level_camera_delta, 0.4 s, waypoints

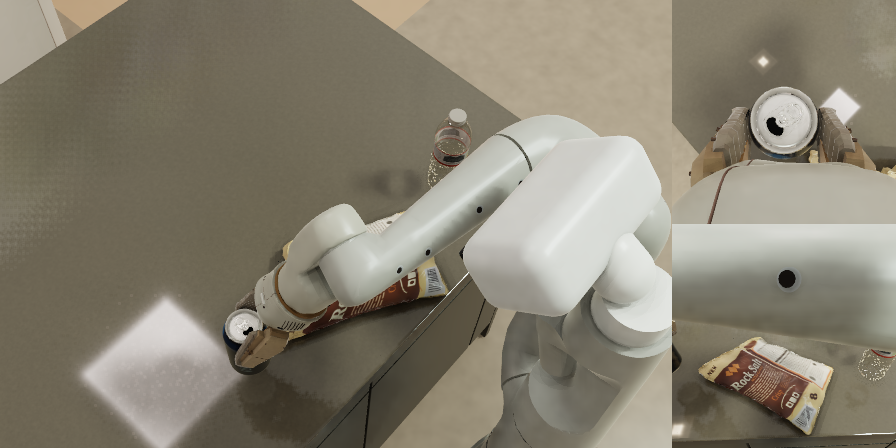R -130 1157 510, -57 82 -3, -5 0 100, 68. Camera 1305, 0 86 52, 100 0 0

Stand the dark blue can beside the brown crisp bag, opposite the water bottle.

R501550498500500500494
